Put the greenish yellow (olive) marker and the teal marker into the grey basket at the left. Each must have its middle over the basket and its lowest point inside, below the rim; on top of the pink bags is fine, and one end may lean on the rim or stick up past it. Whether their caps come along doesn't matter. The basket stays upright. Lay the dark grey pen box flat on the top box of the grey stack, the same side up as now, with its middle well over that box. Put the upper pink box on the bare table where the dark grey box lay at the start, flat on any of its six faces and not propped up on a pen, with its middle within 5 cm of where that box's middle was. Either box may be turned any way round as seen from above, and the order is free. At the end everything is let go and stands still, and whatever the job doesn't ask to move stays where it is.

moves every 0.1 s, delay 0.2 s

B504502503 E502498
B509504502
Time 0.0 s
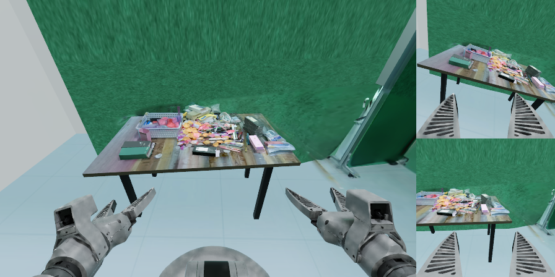C533 R577602336501535594600497500119e552562174 L445607335501541591595471512119e457560172 E500533

B513505502
B517507502
B520509502
B521511501
B521512501
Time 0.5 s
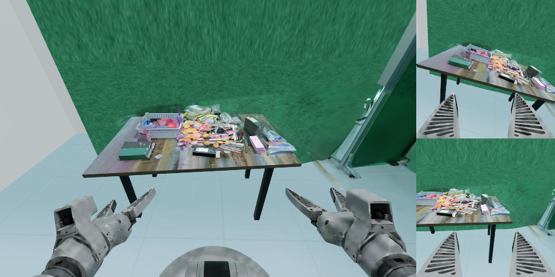C533 R574601342500535594600497501119e551561179 L443606338500541591595471513119e457559176 E500533

B521512502
B521512502
B521512502
B521512502
B521512502
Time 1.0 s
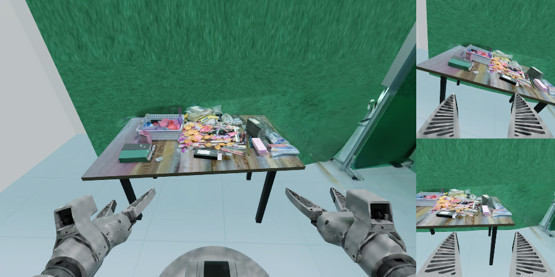C532 R575600336502535594600497499119e549561174 L444606336502541591595471511119e455559173 E500533

B521512501
B521513501
B521513502
B521513502
B521512502
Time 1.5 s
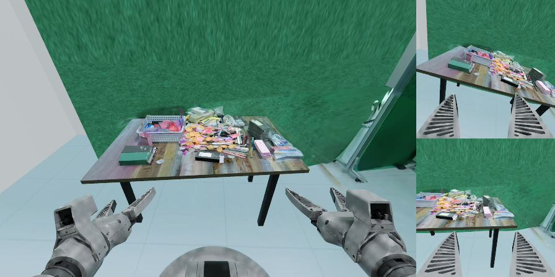C533 R575600338502535594600497498119e548561175 L443606337502541591595471511119e453559175 E500533

B521512502
B521512502
B521512501
B521513501
B521513502
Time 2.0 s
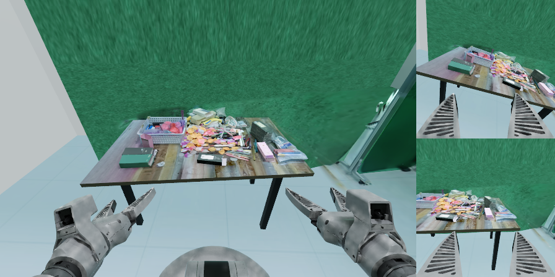C533 R576603337503535594600497498119e549563174 L444608337503541591595471510119e454562174 E500533

B521513502
B521512502
B521512502
B521512501
B520512501
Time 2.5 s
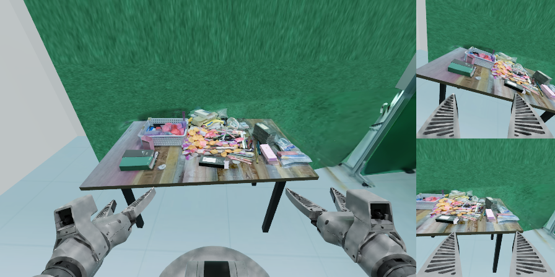C533 R574602338501535594600497500119e550562175 L443607336501541591595471512119e455561173 E500533

B520512502
B520512502
B521513502
B521513502
B521513502
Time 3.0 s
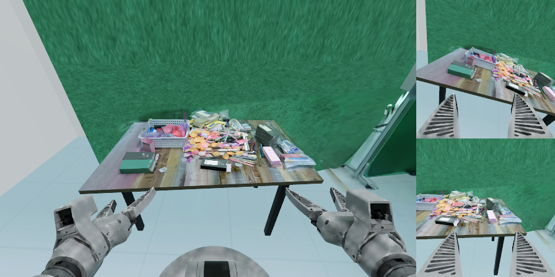C532 R573602338502535594600497499119e547562176 L441607338502541591595471511119e452561175 E500533

B521512501
B521512502
B521512502
B521512502
B521512501
